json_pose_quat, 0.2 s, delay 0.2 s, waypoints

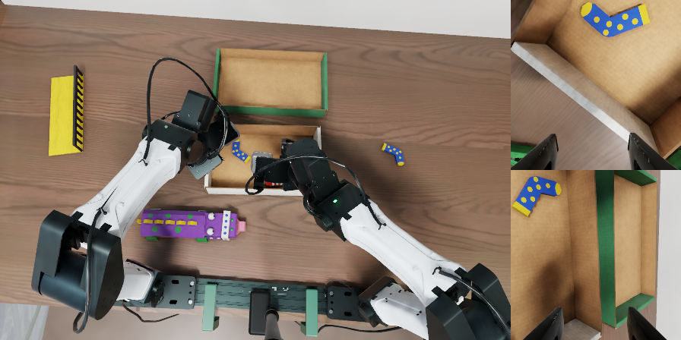R 317 -32 145, 70 33 -64, 68 -1 73, 39. L 304 150 110, 27 -8 -96, -75 -65 -15, 45. Camera 10 23 925, 31 1 -95, 6 -100 1
{"right": {"position": [0.317, -0.032, 0.145], "rotation": [0.171, 0.593, 0.684, 0.388], "gripper": 0.039}, "left": {"position": [0.304, 0.150, 0.110], "rotation": [0.021, -0.897, 0.420, -0.139], "gripper": 0.045}}

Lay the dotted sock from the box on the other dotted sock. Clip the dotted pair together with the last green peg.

{"right": {"position": [0.330, -0.001, 0.130], "rotation": [0.123, 0.712, 0.633, 0.277], "gripper": 0.033}, "left": {"position": [0.307, 0.181, 0.110], "rotation": [0.033, -0.957, 0.236, -0.164], "gripper": 0.050}}
